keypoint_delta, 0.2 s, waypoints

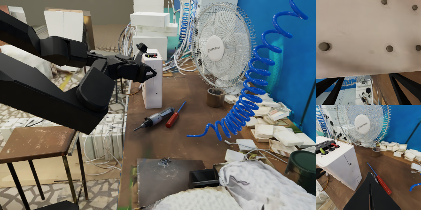R -15 345 885, 76 34 55, 58 0 -81, 0. L -51 424 1133, 93 15 -33, -17 99 -3, 99. Camera 546, 0 48 88, 100 0 0

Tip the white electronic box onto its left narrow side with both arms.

R500500500500500500500500500 L502498487501497496498496496
